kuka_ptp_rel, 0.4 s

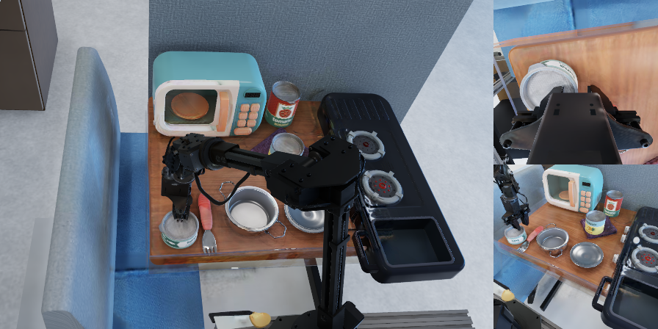R joints 36 17 17 2 54 -50, 268 192 41, 0 0 -100, 100 -10 0, 25. Camera -210 242 743, 63 -19 -76, -10 -98 17

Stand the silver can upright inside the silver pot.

PTP_REL {A1 0.08, A2 0.47, A3 -0.41, A4 -0.04, A5 -0.16, A6 -0.16}
GRIP(0.0)
